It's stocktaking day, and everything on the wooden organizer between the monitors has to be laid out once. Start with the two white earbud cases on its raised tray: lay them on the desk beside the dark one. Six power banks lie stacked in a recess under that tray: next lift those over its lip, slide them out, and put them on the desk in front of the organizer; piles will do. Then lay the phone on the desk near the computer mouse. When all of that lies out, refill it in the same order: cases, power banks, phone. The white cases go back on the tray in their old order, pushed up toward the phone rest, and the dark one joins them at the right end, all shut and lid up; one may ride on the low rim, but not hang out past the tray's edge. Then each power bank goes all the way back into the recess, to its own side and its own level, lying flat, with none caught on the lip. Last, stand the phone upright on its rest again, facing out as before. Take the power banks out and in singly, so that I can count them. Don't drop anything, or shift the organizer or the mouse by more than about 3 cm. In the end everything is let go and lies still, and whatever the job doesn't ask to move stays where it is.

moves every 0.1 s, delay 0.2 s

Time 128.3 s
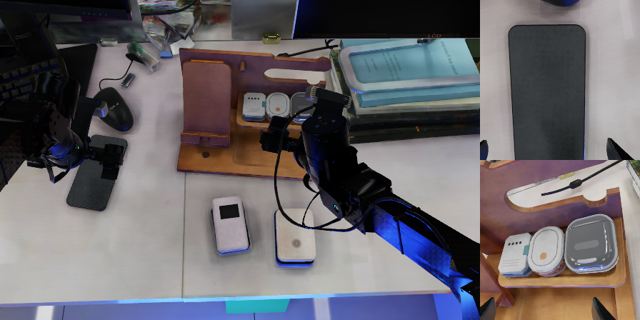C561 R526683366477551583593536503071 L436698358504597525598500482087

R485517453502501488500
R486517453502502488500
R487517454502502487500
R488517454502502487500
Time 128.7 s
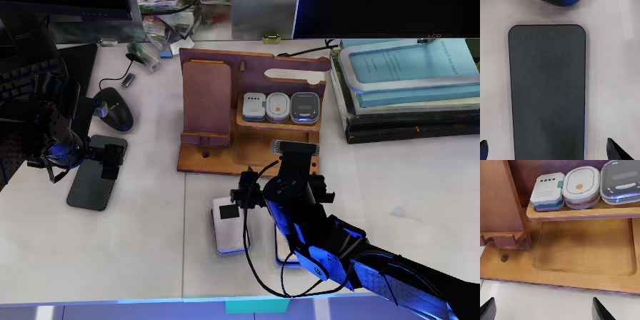C561 R515688346478551583596524511071 L436698358504597525598500482087

R489517453502502487500
R491518455502502486500
R492518458503502486500
R498515469503503488500
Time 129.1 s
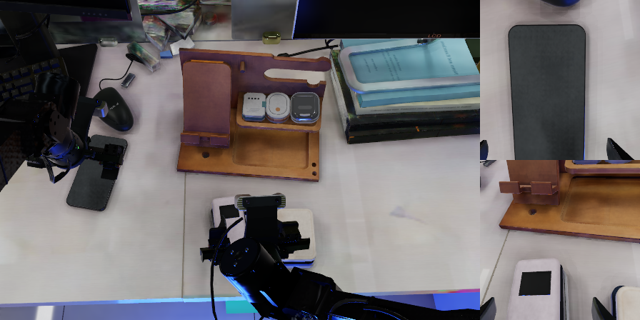C561 R504692326478551584598513517071 L436698358504597525598500482087

R502510479503504490500
R509505493503505492500
R512503500502505494500
R514501505502505495500
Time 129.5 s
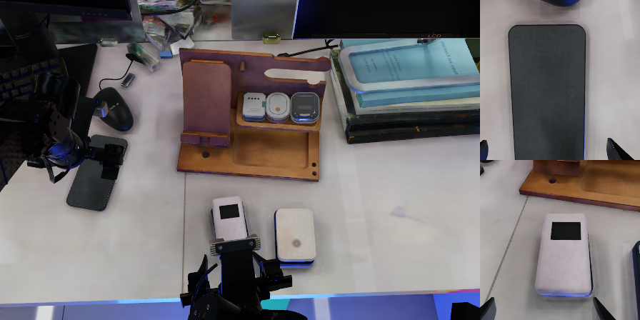C561 R499696315480551584598506520071 L436698358504597525598500482087

R513502505502505495500
R513502505502505494500
R514502505502504494500
R510501503502503496500
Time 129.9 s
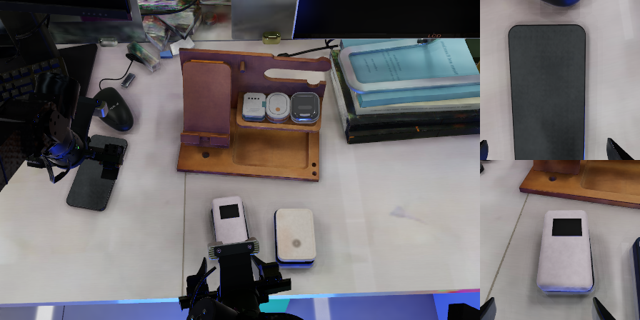C561 R500696316483551584598505518071 L436698358504597525598500482087

R506501501501502498500
R503500501
R502501500
hold
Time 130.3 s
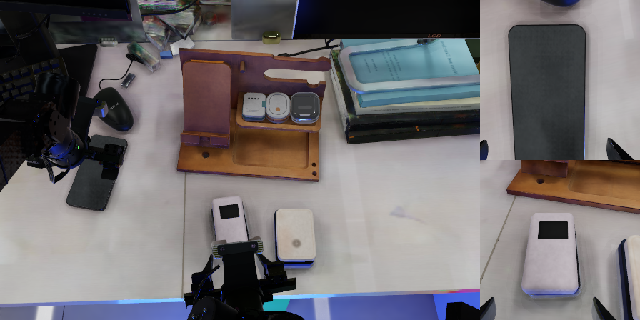C561 R503696316486550585599501515071 L436698358504597525598500482087

hold
R499506507500499499500
R498512514
R495514517
R492512517499497501500
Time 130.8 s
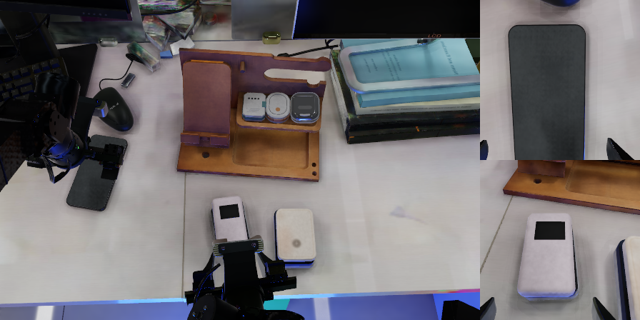C561 R503698319488550586599500514071 L436698358504597525598500482087

R493508515499497501500
R493505513499497502500
R493502507499498502500
R493501503
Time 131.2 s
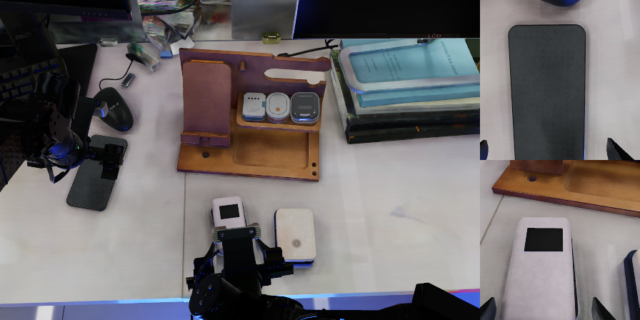C561 R503702325488550585599500515071 L436698358504597525598500482087

R494500501500498501464
R496500500500498501464
R496500500500498501478
R496500500499498501480
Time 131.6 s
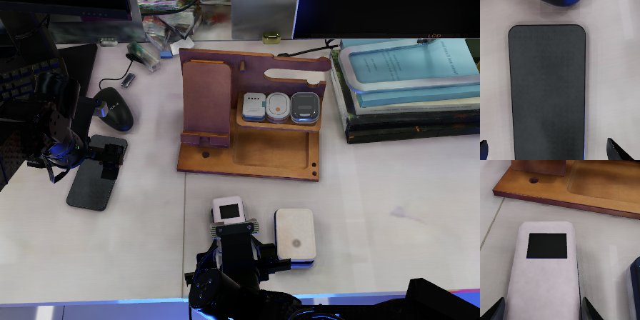C561 R502703326487550585599500515055 L436698358504597525598500482087

R497500500499499501480
R497500500499499501480
R499493504500500501490
R502486509500502501490
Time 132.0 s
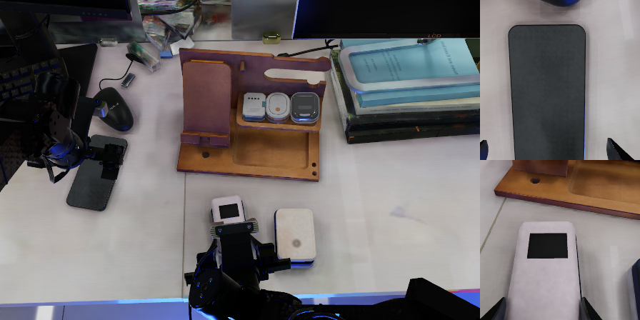C561 R502703326486550585599500516055 L436698358504597525598500482087

R508487520501507501490
R514490530503511501490
R517494538503514500490
R519496541502515499490
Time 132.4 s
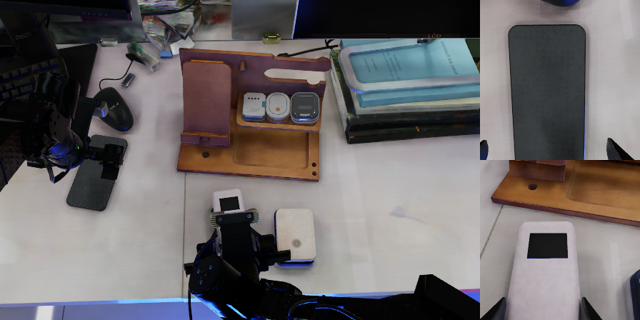C561 R503701332490552585599501511055 L436698358504597525598500482087

R516495534503513500490
R513495526503511500490
R508494514503507500490
R506492507504505500490
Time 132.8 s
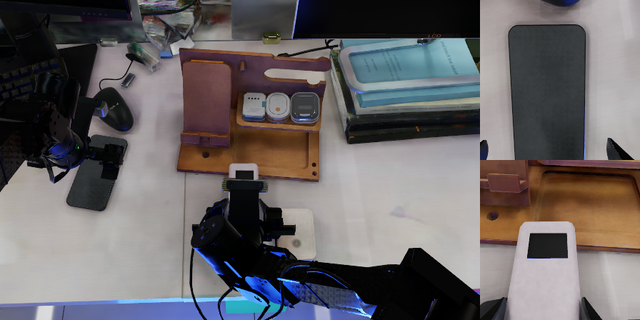C561 R507702345502553585600500498055 L436698358504597525598500482087

R504492503504504500490
R504492503504504500490
R504492503504504500490
R504492503504504500490
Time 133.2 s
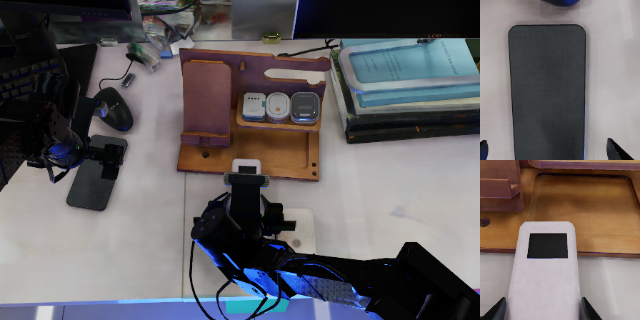C561 R508702346503553585600501497055 L436698358504597525598500482087

R502494503503502500490
R501496502
R500497501
R501498500
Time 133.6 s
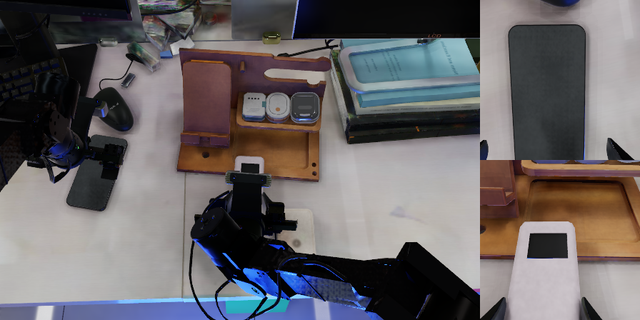C561 R509701346505551586600501494055 L436698358504597525598500482087

hold
hold
hold
hold
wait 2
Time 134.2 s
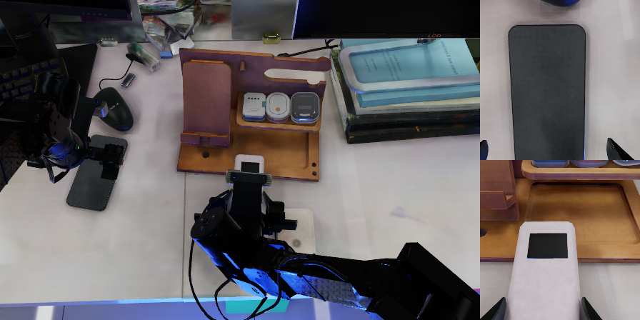C561 R509700346505550586600501494055 L436698358504597525598500482087

hold
R500495507
R500490514
R499497519
R499510519498498500490
R498516524497497500490
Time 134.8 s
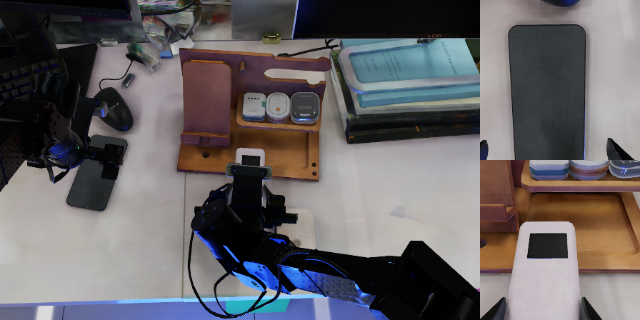C561 R509697351506548587600501492055 L436698358504597525598500482087

R498514531498497500490
R498508535
R498507535
R498506530
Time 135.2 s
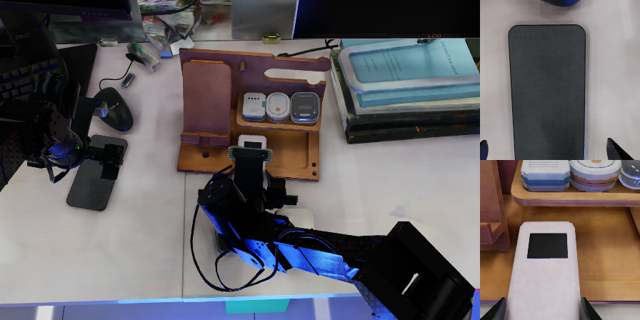C561 R510702362507550587600500493055 L436698358504597525598500482087

R497506526499498502490
R496506518499498502490
R496507513499497502490
R496509508500497502490
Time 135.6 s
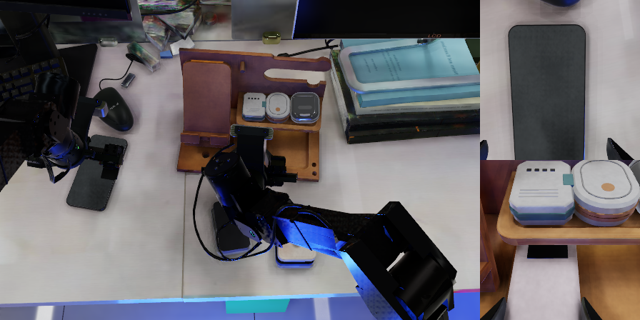C561 R511703371507550586600500492055 L436698358504597525598500482087

R495511504
R495508502
R495505501
R495503501499498501514
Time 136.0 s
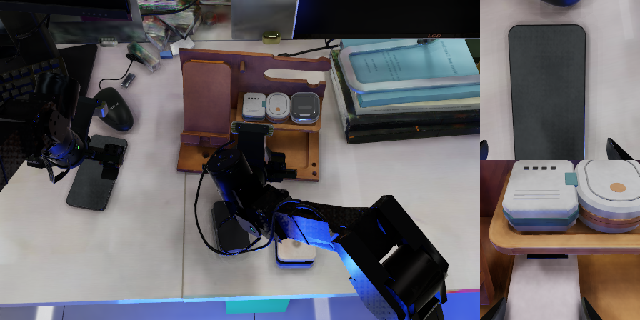C561 R511706373506549587600500493055 L436698358504597525598500482087

R495503500499498501506
R496504500
R497507498497498500500
R497507498497498500500
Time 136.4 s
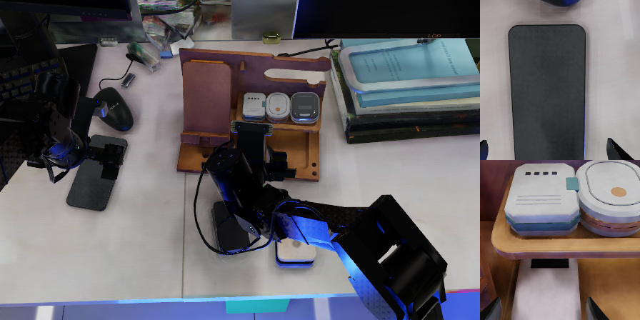C561 R511705374506548588600501493062 L436698358504597525598500482087

R498507498497498500500
R499505499
R500502499499500500500
R502501499500501500500
